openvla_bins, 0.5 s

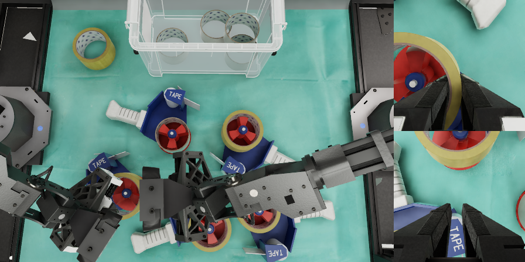R -57 126 549, -57 18 80, -4 -98 19, 6. L -176 174 579, 37 39 84, -53 83 -15, 6. Camera 687, -1 -19 -98

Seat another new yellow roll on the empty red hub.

128 128 128 128 128 128 18 128 128 128 128 127 128 0
